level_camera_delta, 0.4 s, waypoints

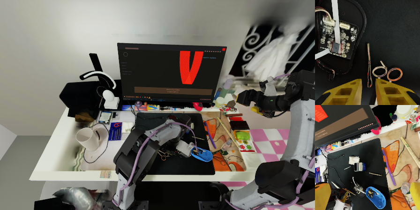R 384 481 404, -32 75 58, 88 46 -12, 90. L 77 757 322, -2 100 0, -41 -1 -91, 15. Camera 812, 0 77 64, 100 -1 0

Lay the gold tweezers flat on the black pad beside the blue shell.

R500500500500500500499 L506525495499502499501
